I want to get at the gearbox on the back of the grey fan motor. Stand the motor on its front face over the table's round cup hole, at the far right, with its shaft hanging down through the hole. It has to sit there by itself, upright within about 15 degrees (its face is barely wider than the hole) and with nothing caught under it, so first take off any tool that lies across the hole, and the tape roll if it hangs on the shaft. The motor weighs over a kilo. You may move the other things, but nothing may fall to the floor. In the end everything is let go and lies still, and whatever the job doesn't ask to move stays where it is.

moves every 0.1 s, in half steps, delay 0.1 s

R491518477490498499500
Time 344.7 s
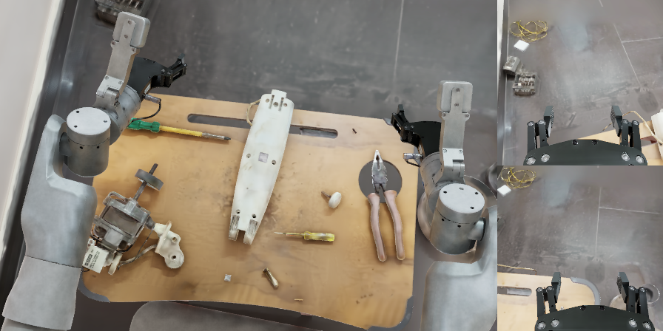C576 R573767339504560580600499495070e559728207 L463764365528557577594499466069e426729237

R483536454480496501500
R480540446478494501500
R480538446478494499500
R480540444476494499500
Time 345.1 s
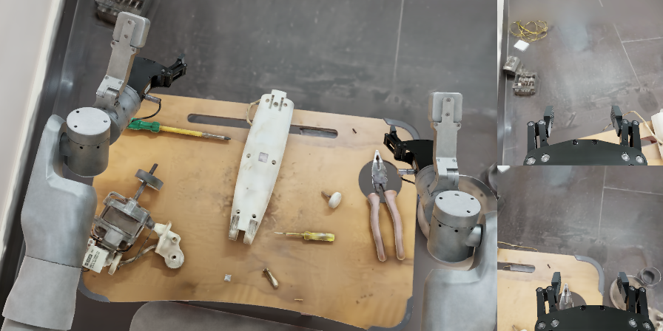C576 R569774329502571570600499498070e559728205 L463764365528557577594499466069e426729237

R479538448476494501500
R481538448478496499500
R481538448478496499500
R481538450478494501500
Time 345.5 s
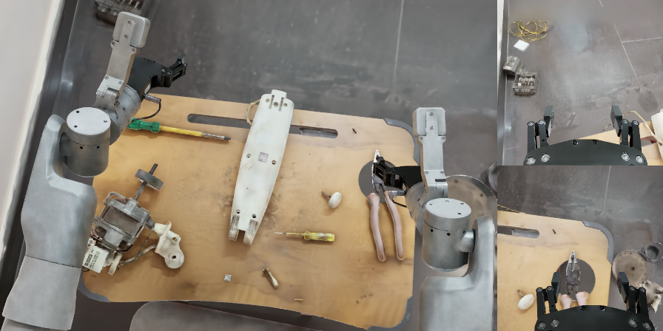C576 R565783318500582557600499502070e560728203 L463764365528557577594499466069e426729237

R490522471488496500500
R493518477490498499500
R490520471488498500500
R490518473490498499500
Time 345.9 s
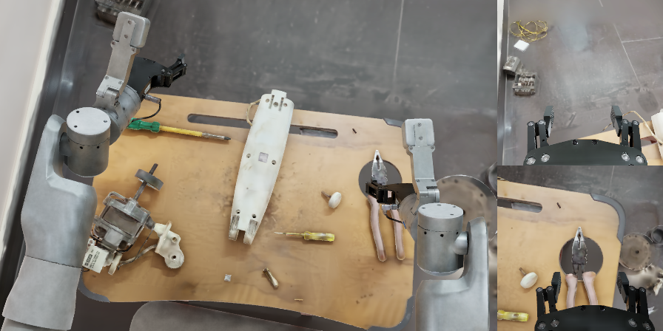C576 R563787312498587549600500504070e561728202 L463764365528557577594499466069e426729237

R491516479492498499500
R494512485492498501500
R496510486494498501500e512498500
R496510488494498501500
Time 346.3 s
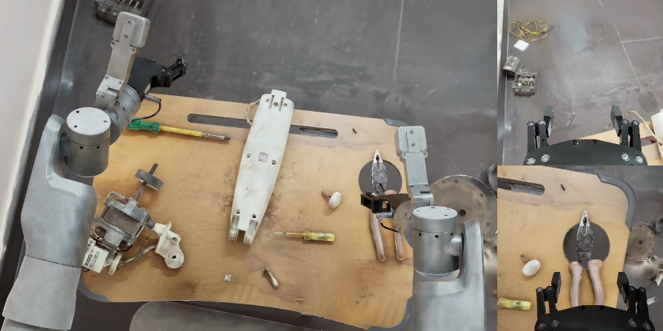C576 R561790309497590544600500505070e561728201 L463764365528557577594499466069e426729237

R496510488494498499500
R496508488
R497506490496498501500
R499504494
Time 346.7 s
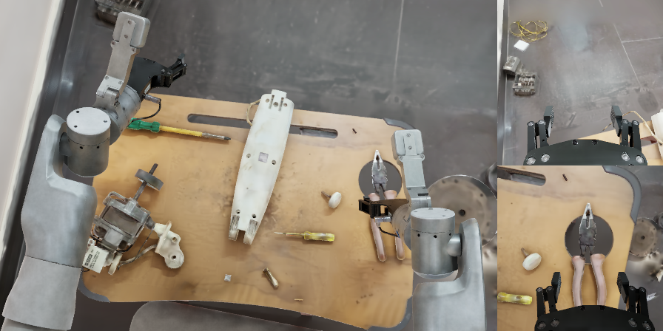C576 R561792306497591541600500506070e563727201 L463764365528557577594499466069e426729237

hold
hold
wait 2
R499522508
R500538514
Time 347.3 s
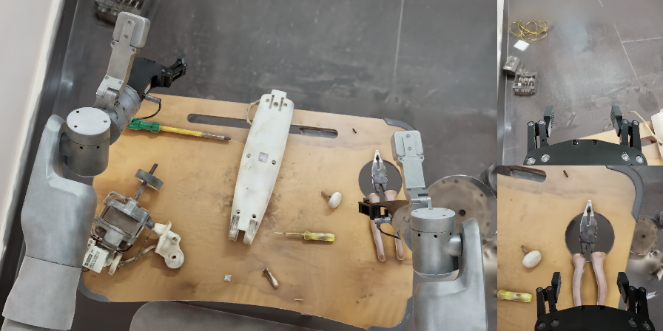C576 R561793307497591541600501507070e563727202 L463764365528557577594499466069e426729237

R500538514
R502530514
R499520510
R499514510
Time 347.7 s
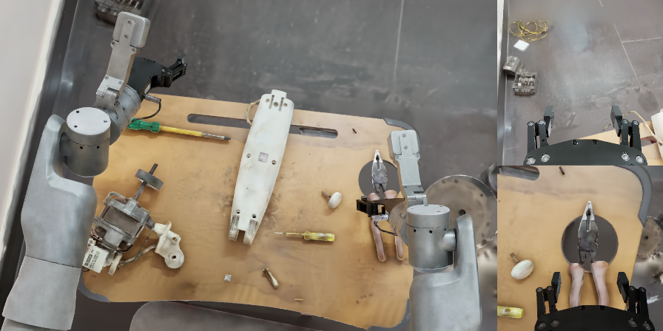C576 R561800309497592540600501507070e562727205 L463764365528557577594499466069e426729237

R499514510
R499514508
R499514508
R499512508
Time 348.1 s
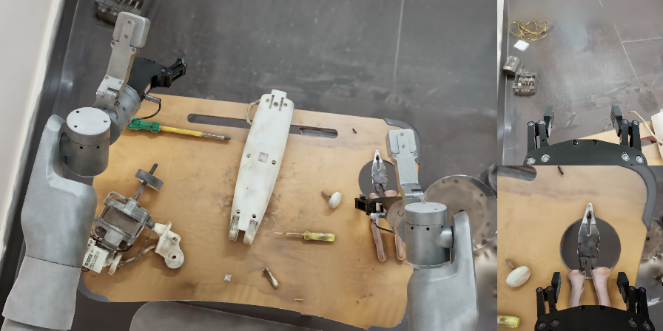C576 R561803310497592540600501507070e562727207 L463764365528557577594499466069e426729237

R499512508
R499508506
R501504504500500498460
R501500504502500498460
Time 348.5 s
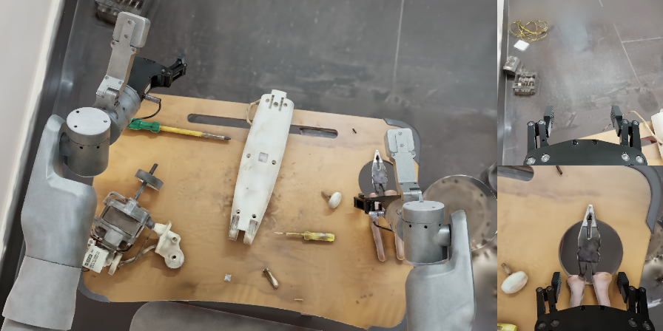C576 R561805311497592540600500507058e561727208 L463764365528557577594499466069e426729237

R498500502502500500460
R498500502500500500460
R498500500500500500460
R500500500500500500460
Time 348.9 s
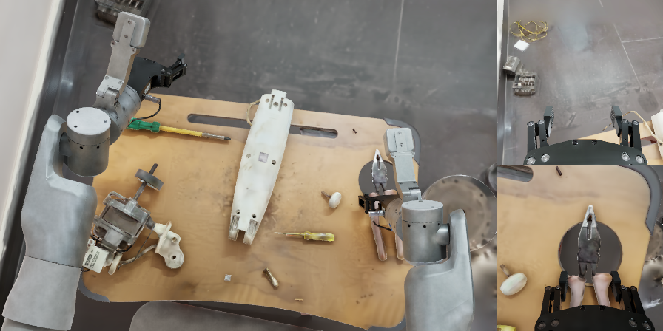C576 R561805311497592540600500507053e562727207 L463764365528557577594499466069e426729237

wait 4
R485462482500486500490
R473424463500472500490
R472434459504464499490
R474462455504462497490
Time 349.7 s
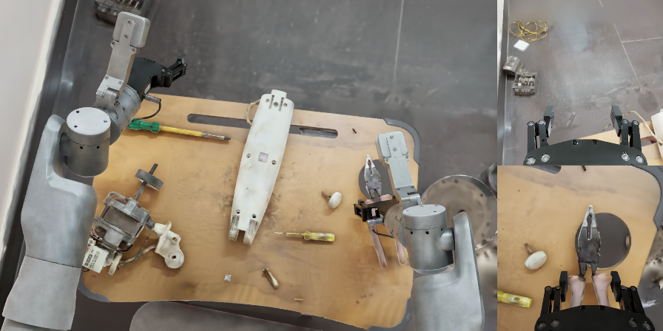C576 R556795306490591540597501523053e569725202 L463764365528557577594499466069e426729237

R471482450500462498490
R467484454500462500490
R469488454502462498490
R469492452502462498490
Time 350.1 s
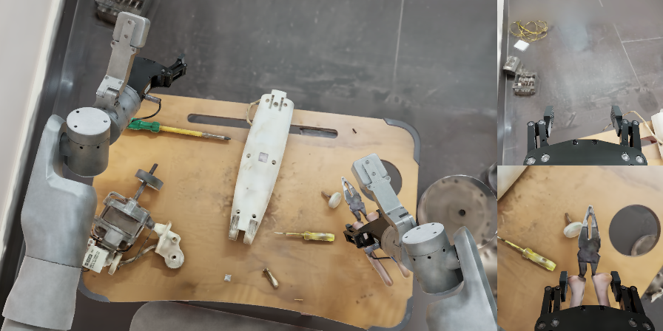C576 R549792295480591535587501549053e581720197 L463764365528557577594499466069e426729237

R469498452500462500490
R469502454500462500490
R469504454502462498490
R468506456502462500490
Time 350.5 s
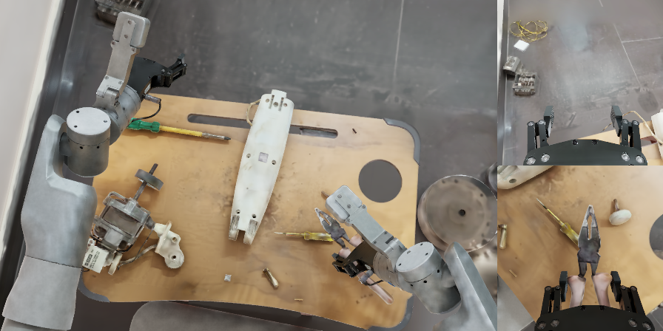C576 R542793284471592528571501571053e589714195 L463764365528557577594499466069e426729237

R474516461502468500490
R482522474502476500490
R487524480500482500490
R492514489500488500490
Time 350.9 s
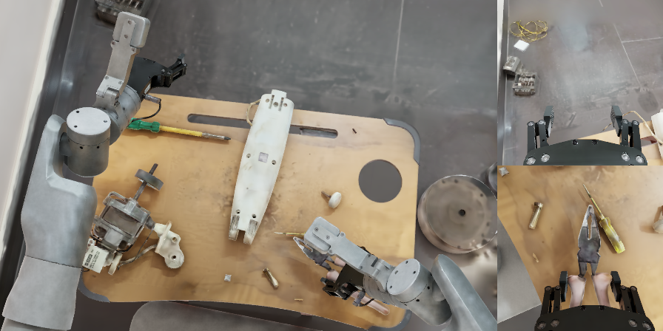C576 R537798277466591522556501583053e592712195 L463764365528557577594499466069e426729237

R497514496
R498516502
R498514502
R496512503502498500490
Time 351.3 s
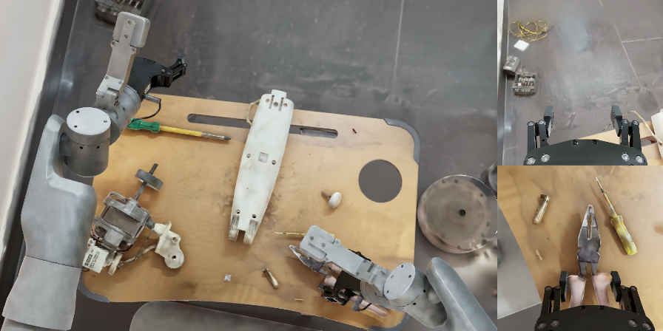C576 R536801276465591521554501584053e592712196 L463764365528557577594499466069e426729237

R498512502
R498512500
R498512502500498500490
R498508502
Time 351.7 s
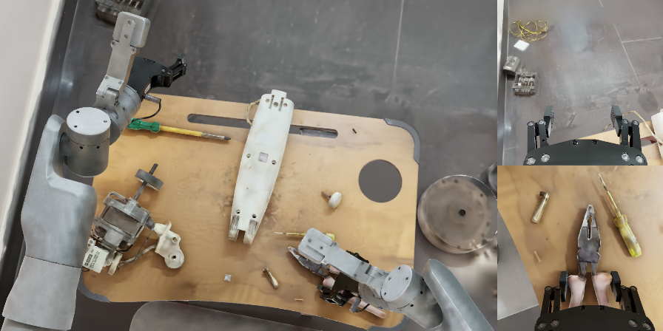C576 R536804275466592521553500585053e591713196 L463764365528557577594499466069e426729237

R499500504
R499496506
R499496504
R499496504
R499496504
R499498504
R501498504
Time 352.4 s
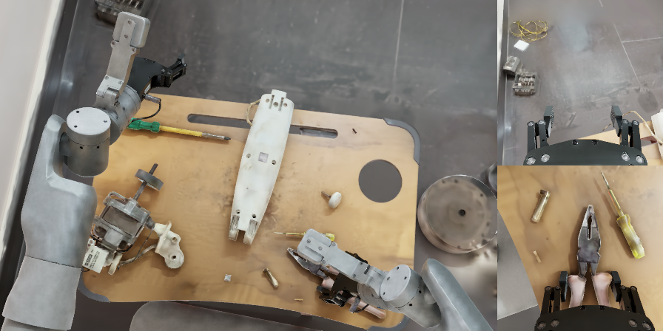C576 R536805276465592521552500585053e591713196 L463764365528557577594499466069e426729237

hold
hold
hold
R500500500500500500514 L494514473486504502500
R500500500500500500514 L489528447472508504500
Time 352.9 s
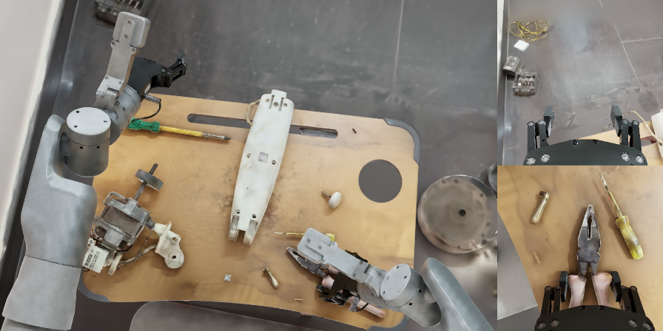C576 R536804276465591521552500585053e591713196 L463766363529560574594497465069e425729237

R498470502500500500512 L484528444471510506500
R496442501 L487524447473510506500
R498446502 L490516461480506505500
R487450510505508507494 L491514467484506502500
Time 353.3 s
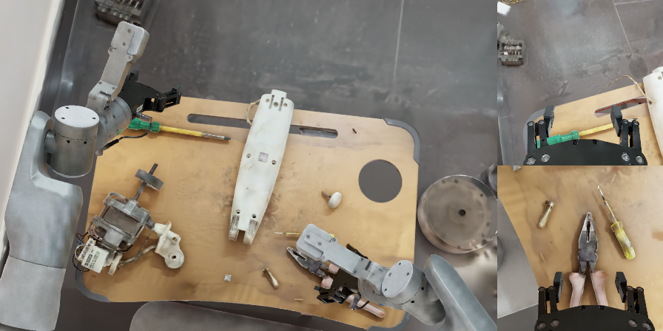C576 R535796277465591521552500585066e593712195 L460771352530575559592494461069e420728237

R476444515510516513494 L492518461480508503500
R474442514510516515500 L486520460478508505500
R462452515510518515500 L490518459478508503500
R455460522512520514500 L488518457477508505500
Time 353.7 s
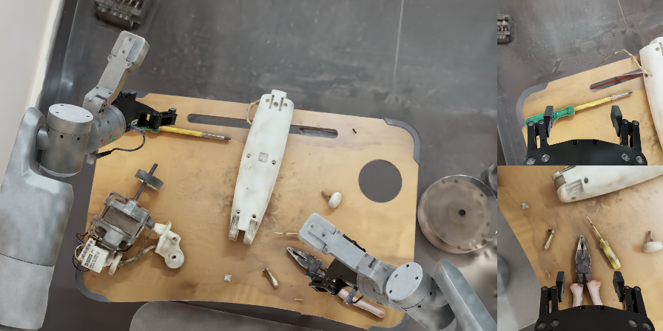C576 R529783282460585534562499578060e591712191 L459776343532583545590488457069e414726239

R452468515510516513500 L489518463480506505500
R450480519510518511500 L485520464478506505500
R441488524512520512500 L474524457475508510500e400436552
R442492520510518513500 L470522462477508511500e426442547
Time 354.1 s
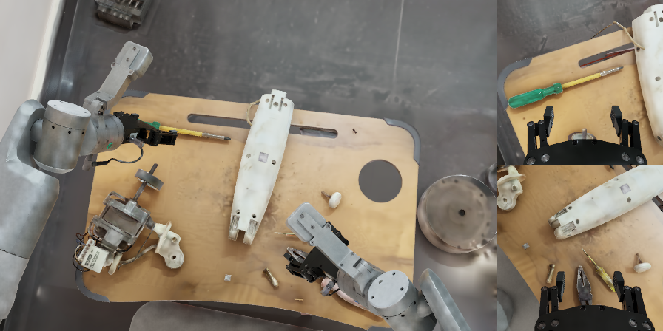C576 R519778288458577547572497569060e583718187 L459780333534590528587481455069e403719245

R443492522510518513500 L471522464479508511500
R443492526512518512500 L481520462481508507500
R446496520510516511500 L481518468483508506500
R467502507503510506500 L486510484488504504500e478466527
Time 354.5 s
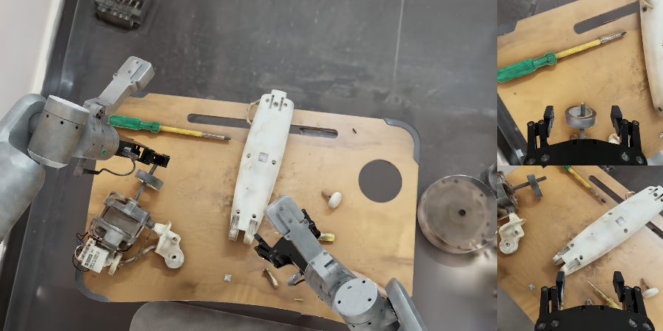C576 R508775294458569559581497559060e571723184 L456784324531594512586478453069e393711252

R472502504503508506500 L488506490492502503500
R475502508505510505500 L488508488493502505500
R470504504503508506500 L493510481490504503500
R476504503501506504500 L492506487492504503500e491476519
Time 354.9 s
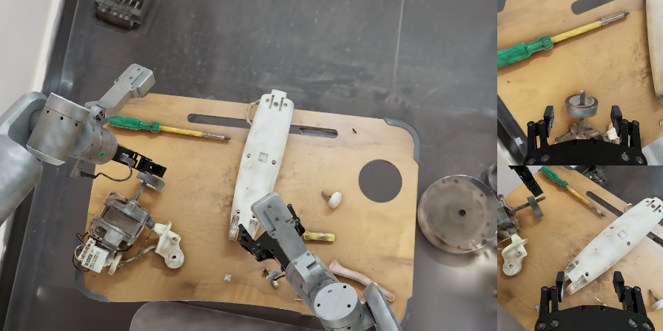C576 R503774297459565564584499554060e565725183 L454786321530595505585476453069e391707255

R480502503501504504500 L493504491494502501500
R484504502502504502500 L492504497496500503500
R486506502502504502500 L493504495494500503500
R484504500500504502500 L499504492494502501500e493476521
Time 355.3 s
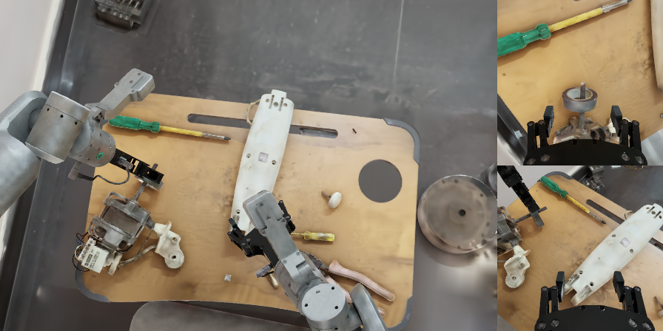C576 R500773298460562567586499551060e561726183 L454787319529596501585475453069e389704258

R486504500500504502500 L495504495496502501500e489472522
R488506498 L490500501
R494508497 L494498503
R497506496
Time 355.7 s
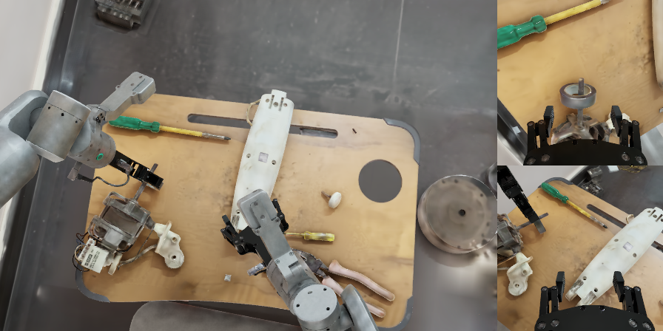C576 R498773299461561568587500550060e559726183 L453788318529596498584474453069e388701260

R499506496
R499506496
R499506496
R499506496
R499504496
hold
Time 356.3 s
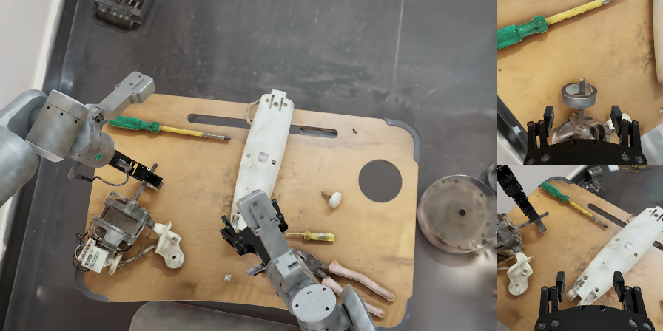C576 R498773299461562568587500550060e559726183 L453787318529596499584474453069e389701260

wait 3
L504520499
L506536501
L506532497
L506524499e507488519
L506524499e505484523
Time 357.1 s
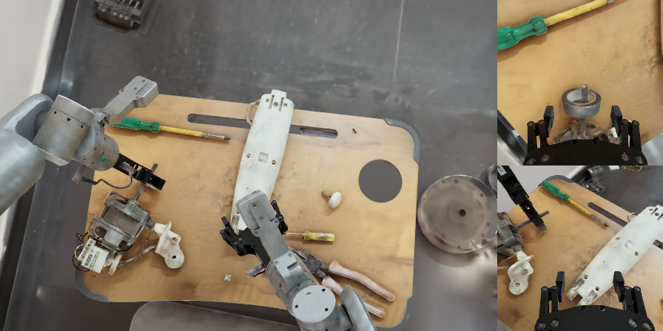C576 R498773299461562568587500550060e559726183 L455794317530596498584473453069e390701261

L498520502
L498512502
L504512501
L504514501
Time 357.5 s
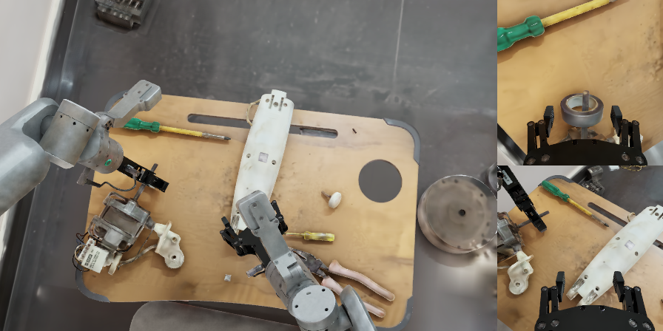C576 R498773299461562568587500550060e559726183 L455797318529596499584474453069e391700264

L506516499e508490517
L504516499e507488519
L497512505
L500506502498500502475
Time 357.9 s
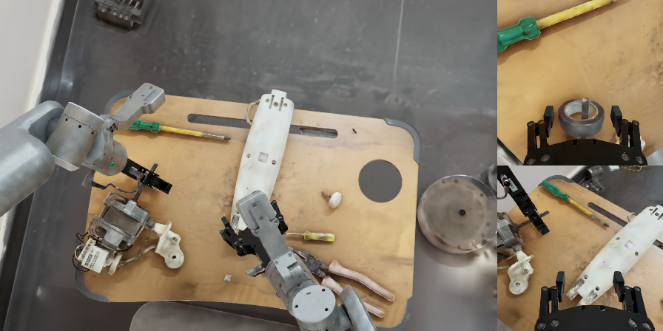C576 R498773299461562568587500550060e559726183 L455799318529596499584474453069e392699266

L502502500498500500475
L502500500500500500483
L498502498500500500492
L498502498500500500492
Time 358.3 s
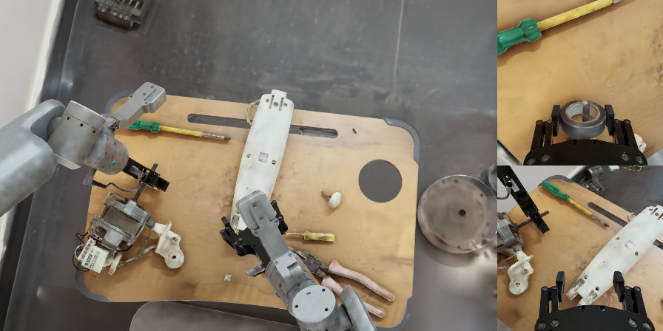C576 R498773299461562568587500550060e559726183 L456799318529596498584474453053e393699266

L498502498500500500492
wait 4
L508490517
L517480536504500499490
L532480554512500498490
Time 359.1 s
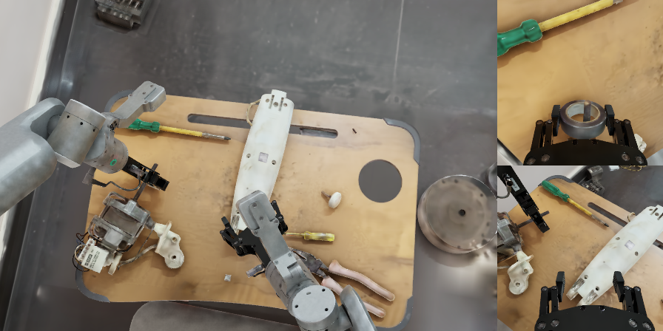C576 R498773299461562568587500550060e559726183 L457798320529596499584474453053e394699267

L537490560518500498490
L545494548526500496490
L549496534532500496490e501508494
L554500513531500494490
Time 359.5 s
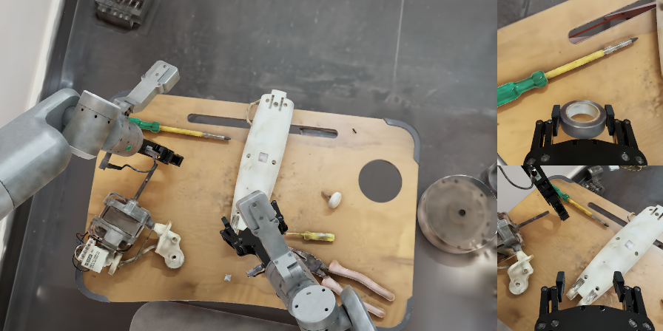C576 R498773299461562568587500550060e559726183 L465797331530594517584482449053e396701268

L549502503532500496490
L544504500531502494490
L544506496533502491490
L539510492533502491490
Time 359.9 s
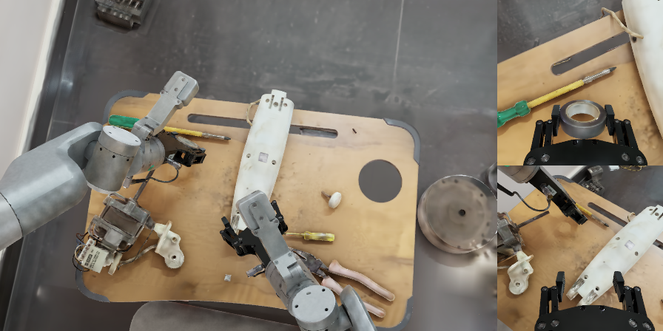C576 R498773299461562568587500550060e559726183 L474797334534585541584492446053e396704264

L537512487529502490490
L523510489515500494490
L519510491513500494490
L520504501519502493490
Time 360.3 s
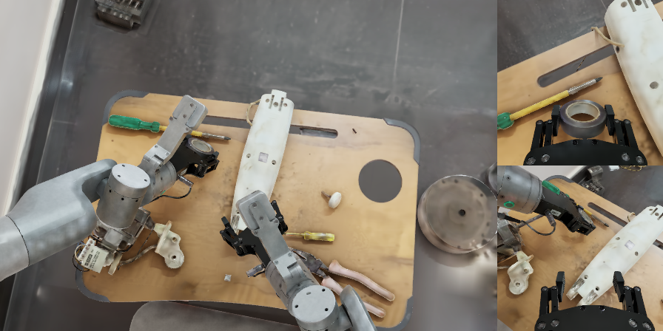C576 R498773299461562568587500550060e559726183 L480797334539574555583497444053e396708260

L515512494516502496490
L512508496512500496490
L508510497509500495490
L504514497507500495490
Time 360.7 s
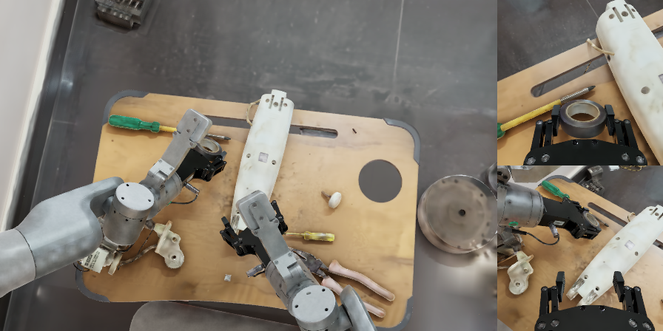C576 R498773299461562568587500550060e559726183 L482799333543566561582500443053e398710258

L502518498508500497490
L504514499506500497490
L504510497e507512489
L499508494e503508490
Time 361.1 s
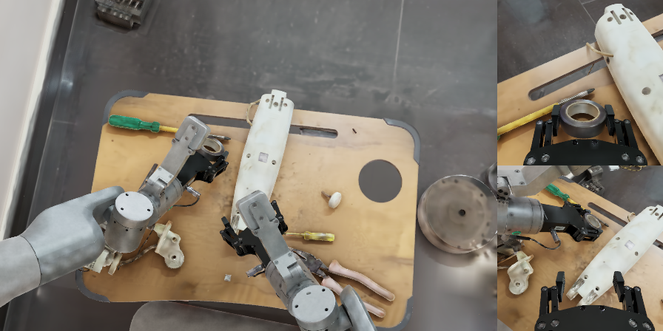C576 R498773299461562568587500550060e559726183 L483800334544562564582500443053e399712257

L497508492
L497508494
L497508494
L497508494
L497508494
L497508494
L497508494
L497508494
L497508494
L497508494
L497508494
L497504494498500500514
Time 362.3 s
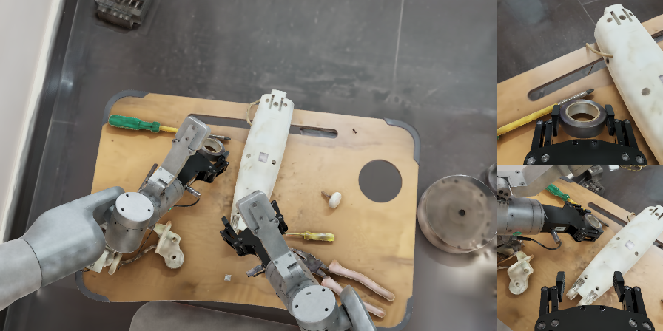C576 R498773299461562568587500550060e559726183 L483800334544562564582500443053e399713256

L497500494498500500514
L500484500500500500510
L503464508
L499440508495498505500
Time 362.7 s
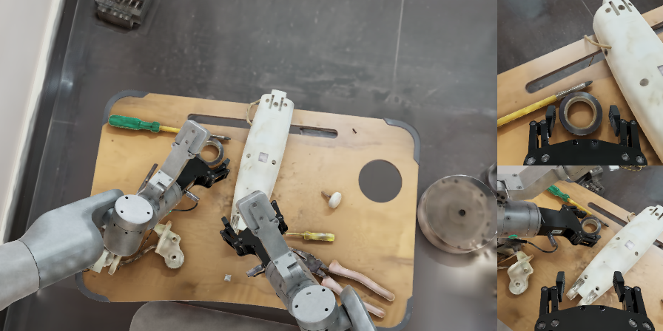C576 R498773299461562568587500550060e559726183 L482800331544565563582500443065e397711256

L493422507485498510500
L478430505479500507496
L460456500472502504500
L449470497470500504491
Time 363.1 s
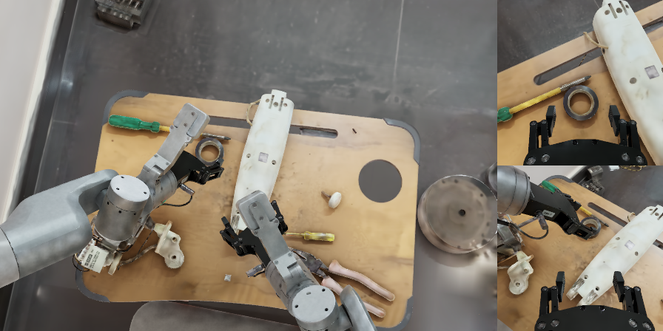C576 R498773299461562568587500550060e559726183 L477792327538579548582494443063e391705258

L449468499472500504493
L451468497472500504491
L449468497473500506494
L473474508486500502500
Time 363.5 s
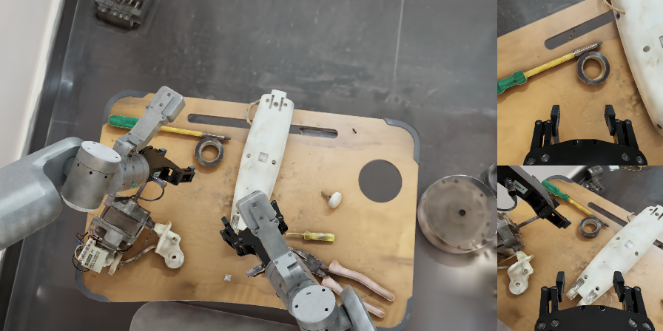C576 R498773299461562568587500550060e559726183 L466789322535590526582484445052e386699260

L475478512490498501493e496494501
L472482500482498502494e496494503
L470484500482498502500
L483486510494498501500
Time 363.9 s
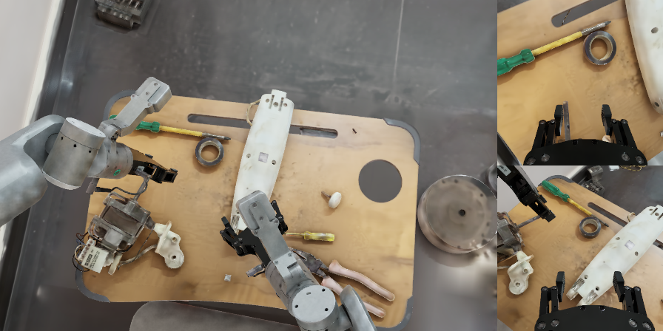C576 R498773299461562568587500550060e559726183 L460787320532594513583479448047e385697261

L488484514496498501494
L487486506492500499494
L485484510494500499500
L485488510496498501500
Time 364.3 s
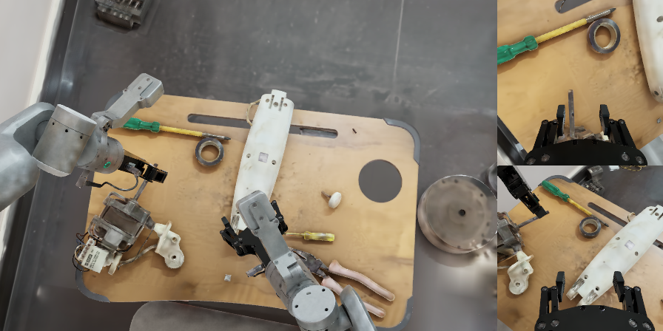C576 R498773299461562568587500550060e559726183 L457786319532595507583476449041e385695262

L489488508494498501500e498478516
L489488508494500501500e499474520
L486486516496500503500
L492488513
